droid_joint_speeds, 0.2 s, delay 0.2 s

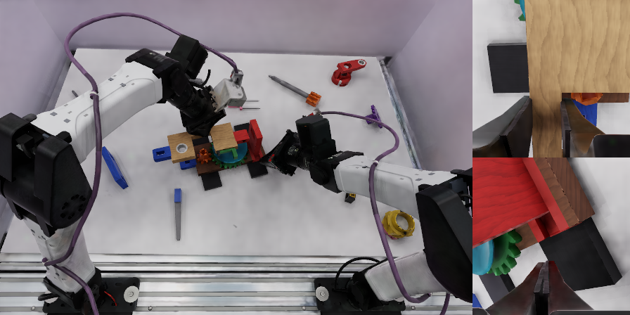R joints 23 94 42 7 -11 56, 331 -97 48, 55 45 -70, -27 -70 -66, 0. L joints -28 116 101 -54 21 43, 379 62 119, 12 -48 -87, -96 -26 1, 18. Camera -2 3 704, 46 -3 -89, 0 -100 3

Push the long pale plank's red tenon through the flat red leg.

[0.00, 0.08, -0.03, 0.12, 0.01, -0.01, 1.00, 0.00, -0.04, -0.04, 0.02, 0.00, 0.01, 1.00]
